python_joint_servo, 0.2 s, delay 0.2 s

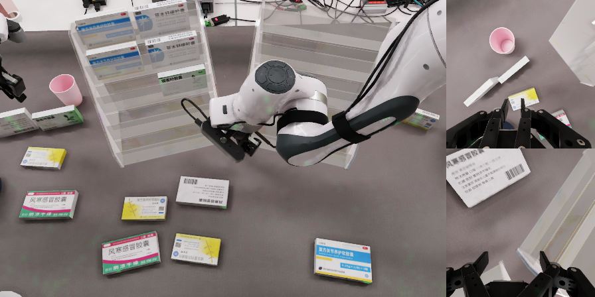R joints 16 44 33 -107 -55 158 -54, 451 16 54, 22 27 -94, 58 74 34, 88. L joints -41 -7 42 -138 10 137 19, 497 539 211, 6 3 -100, -42 -91 -5, 26. Camera -23 2 799, 52 3 -86, 0 -100 -4
right.servo_j([0.280, 0.764, 0.574, -1.866, -0.958, 2.752, -0.949])
right.gripper.move(0.088)
left.servo_j([-0.722, -0.118, 0.742, -2.408, 0.167, 2.385, 0.325])
left.gripper.move(0.026)

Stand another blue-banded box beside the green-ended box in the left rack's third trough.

right.servo_j([0.284, 0.788, 0.572, -1.853, -0.955, 2.751, -0.955])
right.gripper.move(0.089)
left.servo_j([-0.692, 0.062, 0.836, -2.337, -0.037, 2.432, 0.972])
